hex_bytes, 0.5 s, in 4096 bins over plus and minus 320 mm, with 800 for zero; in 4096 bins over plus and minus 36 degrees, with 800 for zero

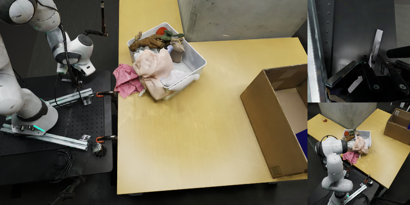R -465 997 641, -45 89 -7, -14 1 99, 26. Camera 1017, 1 89 45, 100 -1 0

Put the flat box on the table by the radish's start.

7F880B7D57DE7DB7F4FFF
